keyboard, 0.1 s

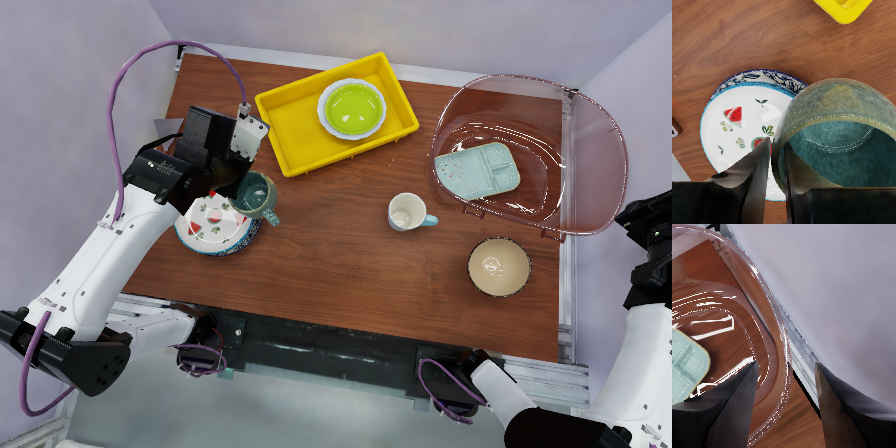R 556 559 137, 57 46 68, 75 4 -66, 44. L -228 630 231, 6 89 45, 84 20 -50, 9. Camera 794, -2 98 21, 100 2 0

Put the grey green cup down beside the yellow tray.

R> x1 L> d13 f6 s1 q2 x9
